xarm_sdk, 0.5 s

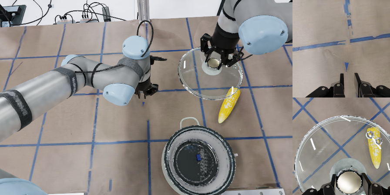R 527 -250 246, 0 0 -100, -67 -75 0, 47. L 491 14 84, 1 0 -100, -14 -99 0, 22. Camera 133 -25 808, 43 3 -90, -3 -100 -5
right.set_servo_cartesian([527.3, -250.5, 246.0, -179.9, 0.2, -41.8])
right.set_gripper_position(458)
left.set_servo_cartesian([491.0, 14.1, 84.3, -179.8, -0.4, -7.9])
left.set_gripper_position(210)

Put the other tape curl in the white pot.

right.set_servo_cartesian([527.0, -250.7, 246.0, -179.9, 0.2, -41.8])
right.set_gripper_position(71)
left.set_servo_cartesian([493.4, 14.5, 55.5, -179.8, -0.4, -7.9])
left.set_gripper_position(208)
